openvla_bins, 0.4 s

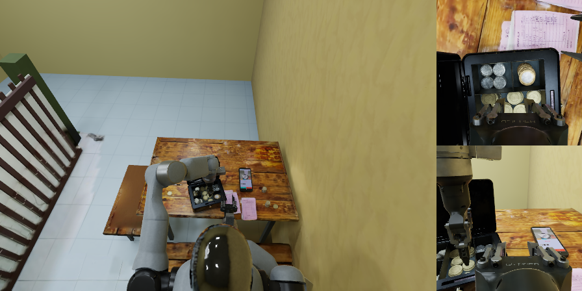R 61 290 1256, 3 -52 86, 100 5 -1, 39. L -53 295 1336, -2 66 75, 20 74 -64, 35. Camera 1252, 3 -66 -75

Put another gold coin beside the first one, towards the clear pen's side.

128 128 128 128 128 128 99 128 133 133 128 128 128 85
